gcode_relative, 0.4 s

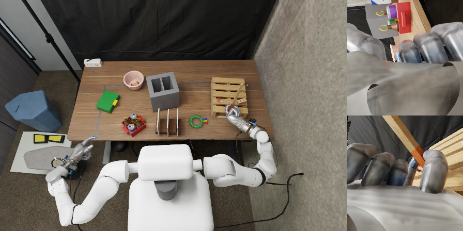R 503 -445 145, 98 -12 15, -11 -99 -6, 11, tips -44 -159 215, -46 -192 218, -19 -163 137, 2 -167 131, 22 -172 125. L 272 461 130, 23 -97 7, 75 13 -65, 91, tips -53 115 214, -58 226 214, -11 152 136, 10 155 132, 31 158 127. Camera -188 -30 1350, 46 -1 -89, -4 -100 -1

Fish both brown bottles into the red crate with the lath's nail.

T1 G91 G1 X0.1 Y0.2 Z0.1 A0.0 B0.0 C0.0 S42.5
T1 M100 (thumb) -5.8 13.9 4.0
T1 M100 (index) -5.7 -11.4 2.8
T2 G91 G1 X0.0 Y0.0 Z0.0 A0.0 B0.0 C0.0 S91.8
